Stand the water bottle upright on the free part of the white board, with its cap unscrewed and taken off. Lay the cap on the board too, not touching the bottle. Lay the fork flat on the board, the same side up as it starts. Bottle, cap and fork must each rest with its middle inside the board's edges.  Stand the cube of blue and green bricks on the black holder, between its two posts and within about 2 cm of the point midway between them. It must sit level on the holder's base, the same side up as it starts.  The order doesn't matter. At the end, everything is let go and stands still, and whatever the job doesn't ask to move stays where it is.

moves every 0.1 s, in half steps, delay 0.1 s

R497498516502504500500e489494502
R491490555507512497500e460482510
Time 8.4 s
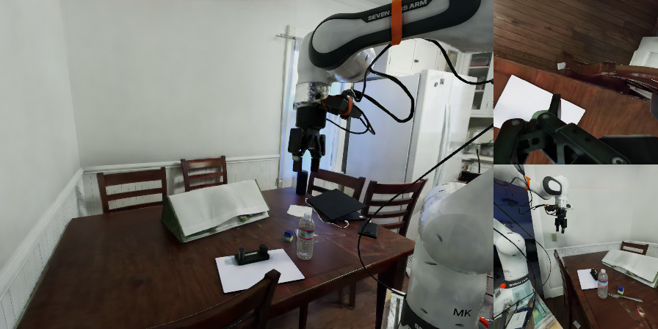C512 R538539397494598482432483429088e627473327

R483484615513524494500e421464525
R478478679518538491500e376448548
R480480730520546487500e345440577
R485488757519548485500e332442608
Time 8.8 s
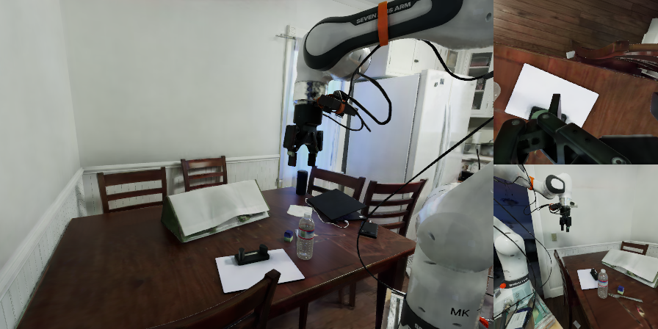C512 R537536415492599491422488438088e617469331

R496502757515544484500e340454629
R502510730513538486500e366470632
R502510673508528489500e403484609
R496502607505518493500e441494573
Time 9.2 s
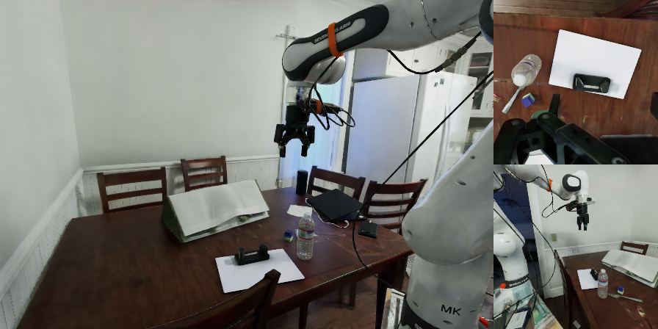C512 R538538445496600499412496453088e601464342

R493492556503510494500
R493486527505506497500
R496484513505504497500
R501486508
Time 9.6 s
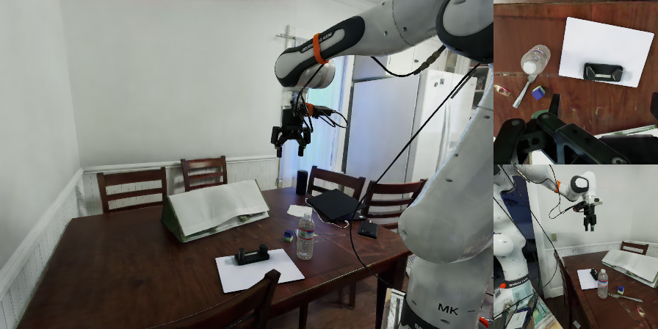C512 R537539454497600499410497457088e595463350

R503488509
R503490509
R503490509
R503490507
R503490507
R503490507
R503490507
R503490507
R503492507
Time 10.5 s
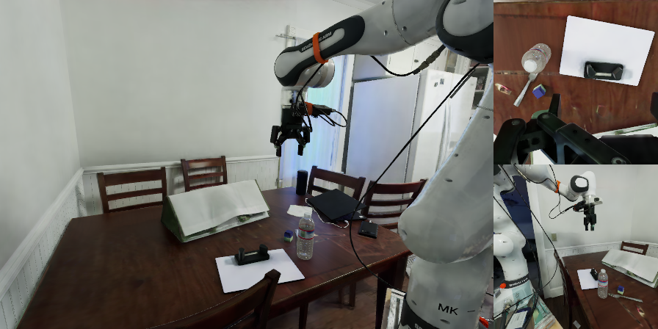C512 R537538454498600500410498457088e595463350

R503494505
R504498503
hold
hold
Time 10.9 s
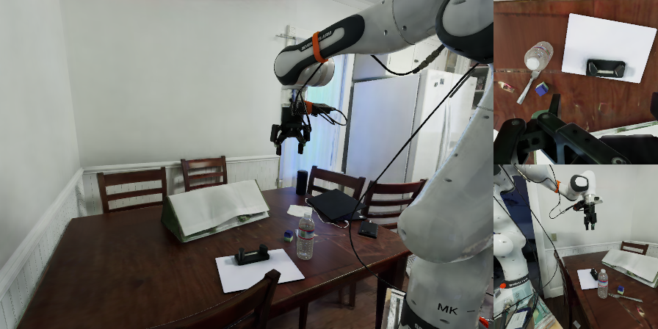C512 R537537455498600501409499458088e595463349

hold
hold
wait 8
R511520508500510500500
R522540516500520500500
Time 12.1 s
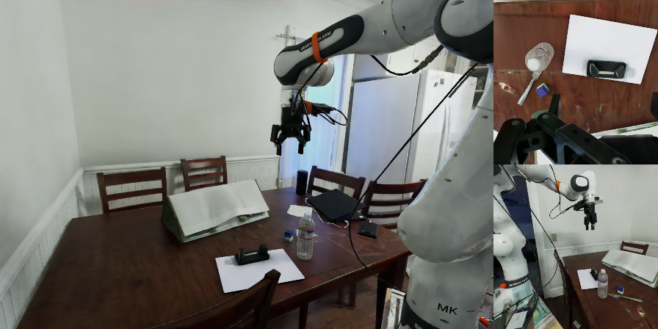C512 R537538455499600500409499459088e595463350

R532564526500524500500
R539582533502524500500
R539590535504522503500
R541594535504522503500
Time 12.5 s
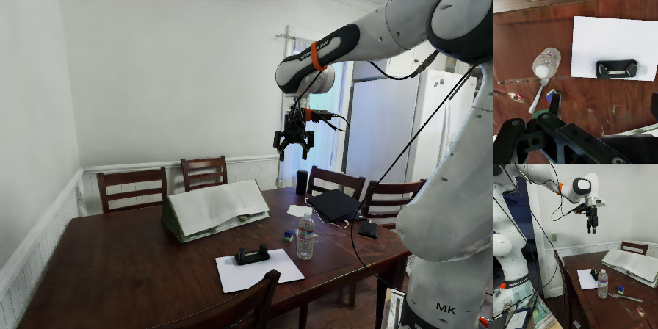C512 R542545459500600499405500469088e594463352

R541592533504522503500
R543592534504522503500
R532570526504516503500
R530570525506516503500
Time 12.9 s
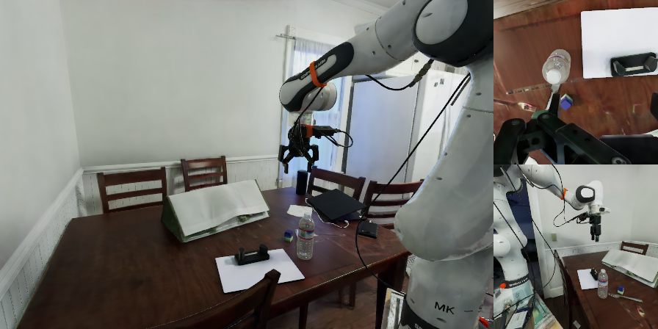C512 R548557464500600499402500480088e592464357

R532574526506518503500
R536582528506520503500
R531568521504516503500
R531572523504516503500
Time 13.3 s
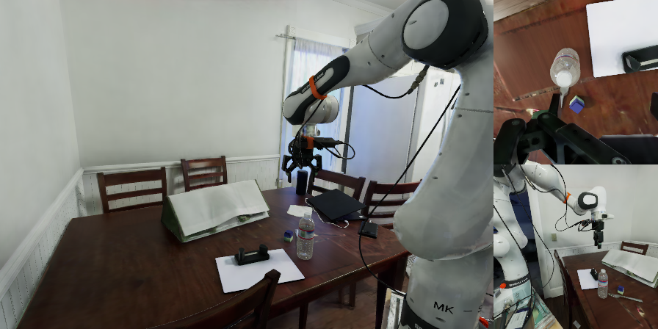C512 R552567468500600499401500488088e591464361

R530576525506518503500
R534586528506522503500
R527570519504516503500
R527574519504518503500
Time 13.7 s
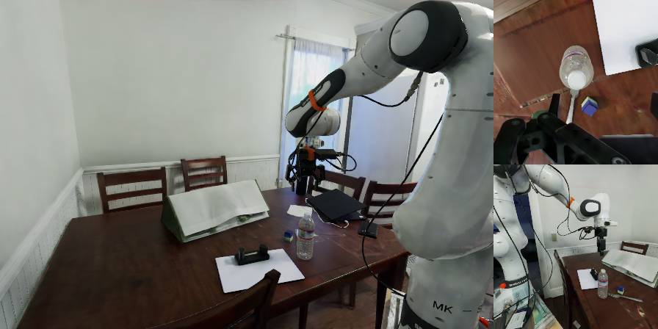C512 R557577472500600499400500497088e589465367

R523572518504520503500
R523572518506522503500
R516556511506516503500
R511550506505514505500
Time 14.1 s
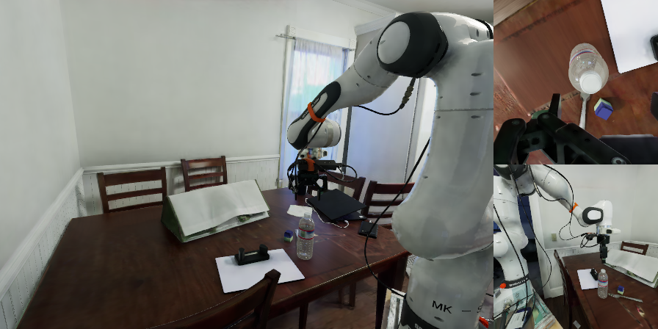C512 R560587475501600499400501506088e588467373

R506542503505512505500
R504540501503510505500
R502538498503510505500
R500532498503508505500
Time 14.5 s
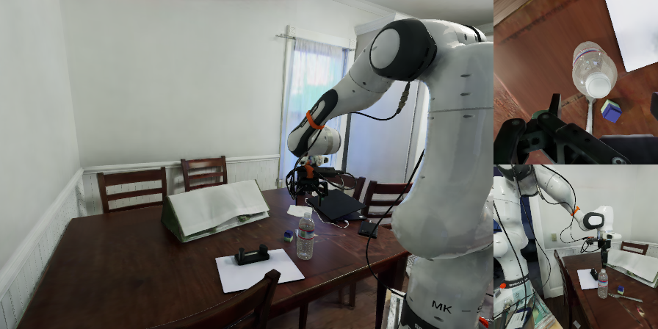C512 R562593476502600499401502510088e587468377

R500528498505506505500
R501524496505506505500
R499524496505504507500
R499524494505504507500
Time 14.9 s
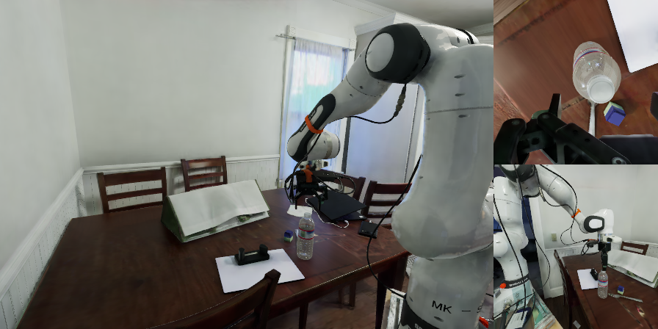C512 R562597477502600499401502512088e586469379

R499520494505504507500
R501516494503502505500
R501510494503502505500
R501506496503502505500
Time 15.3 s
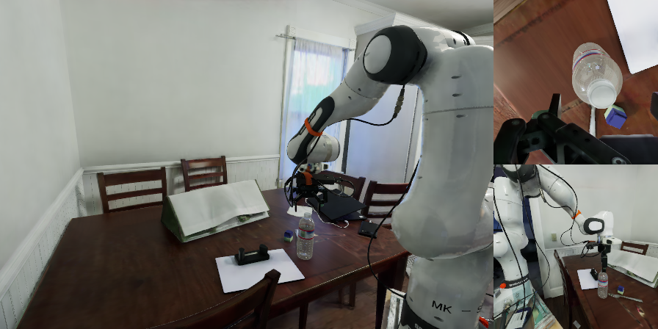C512 R562600476501600499401502512088e585470380

R501504496505502505500
R501502496505502505500
R501502496505502505500
R501502496505502505500
R501502496505502505500
R501502496503502505500
R501502494503502505500
R501502494503502505500
R501502494503502505500
R501502494503502505500
R501502494503502505500
R501502494503502505500
R499502494
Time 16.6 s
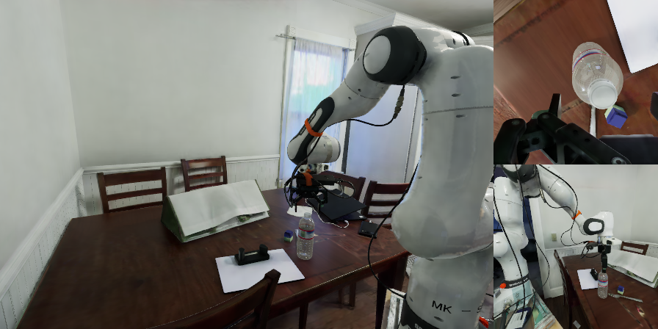C512 R562600477501600500401501514088e585470380

R499498494
R497496495
R497494495
R497494495
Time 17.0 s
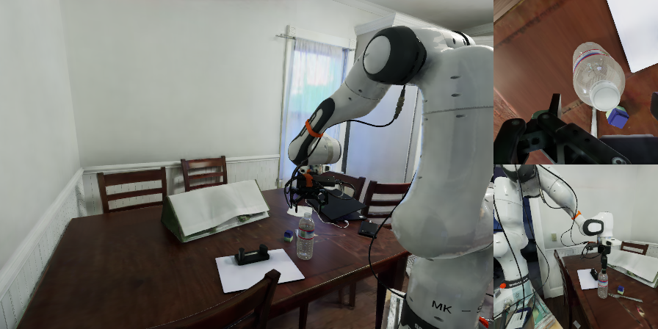C512 R562601476500600500401500515088e585470380

R497494495
R497494495
R497494495
R497494495
R497494495
R499496496
hold
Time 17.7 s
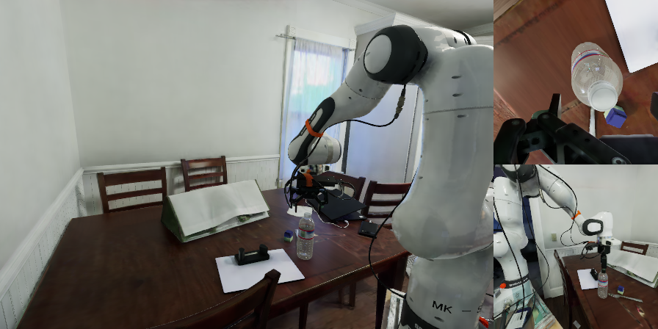C512 R562600476499600501401499514088e585469380

hold
hold
hold
hold
R500502502500500500460
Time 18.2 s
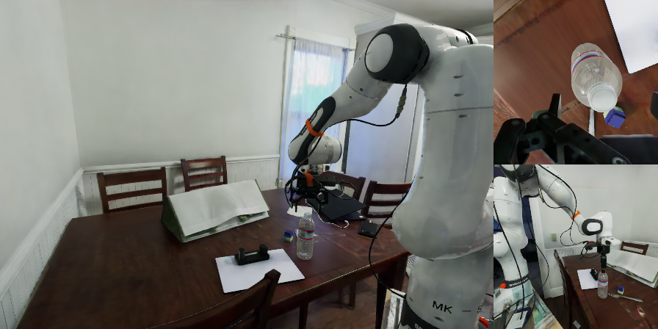C512 R562600476499600501401499514088e586469379

R500500502500500500460
R500502500500500500460
R500502500500500500460
R500502500500500500460
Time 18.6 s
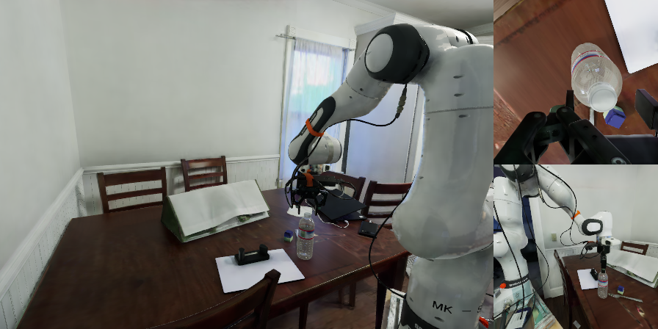C512 R562600476499600501401499514058e586469379

R500500502500500500460
R500500502500500500460
R500500502500500500467
R500500502500500500472
